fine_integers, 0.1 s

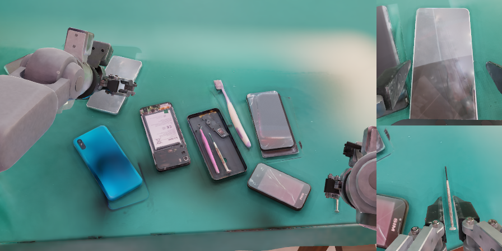R 512 -267 21, 42 -11 -90, -26 -97 0, 15. L 808 174 25, 60 -24 -76, -36 -93 1, 88. Camera 103 45 853, 57 -3 -82, -5 -100 0
51237,-26691,2128,29861,-3903,6828,1484,80838,17422,2470,27847,-5099,10225,8792

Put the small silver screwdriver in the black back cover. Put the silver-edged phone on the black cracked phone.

51160,-26898,829,29834,-3889,6712,1512,81296,17735,1284,27922,-5032,10241,8804
